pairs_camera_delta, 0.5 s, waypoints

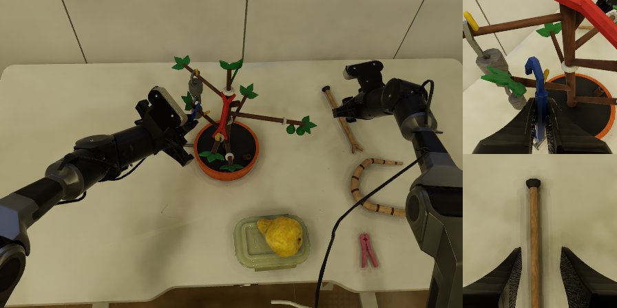R 277 -105 992, -17 0 99, 96 -23 16, 37. L -82 -62 836, 57 -31 76, 63 75 -17, 9. Camera 855, 3 -50 -86

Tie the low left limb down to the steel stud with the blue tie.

R: position x=+0 y=+0 z=+0 grip=+2 | L: position x=+1 y=-9 z=+8 rotation rx=-0.2 ry=-0.5 rz=+0.2 grip=-9
